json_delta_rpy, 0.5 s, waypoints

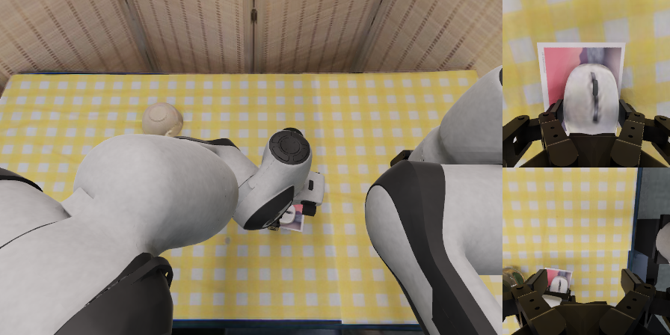R 325 -249 294, -3 -1 -100, -100 -1 3, 85. L 412 -67 18, -2 1 -100, -99 15 3, 60. Camera 161 -15 851, 40 1 -92, 2 -100 0

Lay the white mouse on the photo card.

{"left": {"position": {"x": 6.6, "y": -5.4, "z": -5.4}, "rotation": {"roll": -0.6, "pitch": -1.3, "yaw": 1.1}, "grip": 0.30}}
